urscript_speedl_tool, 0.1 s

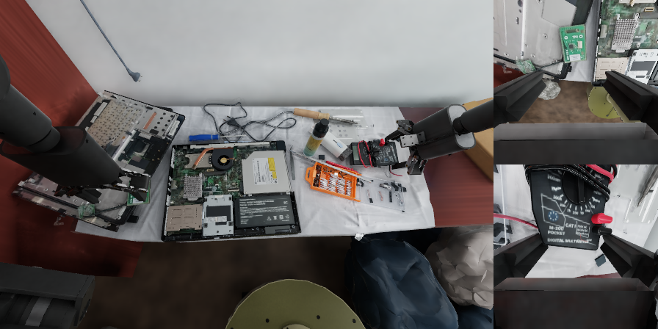R 444 526 333, -2 96 27, -5 -27 96, 76. L -248 424 150, -1 100 -1, 100 1 6, 78. Camera 555, 2 88 48, 100 -2 0

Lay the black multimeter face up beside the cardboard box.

speedl(in_tool([0.002, 0.004, 0.007, 0.00, 0.00, 0.00]), a=5) # right
rq_move(0) # right
speedl(in_tool([0.000, 0.000, 0.000, 0.00, 0.00, 0.00]), a=5) # left
rq_move(0) # left
